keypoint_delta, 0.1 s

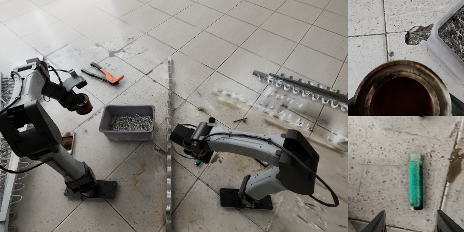R 112 741 318, 13 95 28, 89 2 -46, 48. L -399 658 516, 32 89 32, 72 -2 -69, 74. Camera 828, 1 83 56, 100 -1 0

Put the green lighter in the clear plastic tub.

R502500499512499504503497506 L511482468483497498568495461
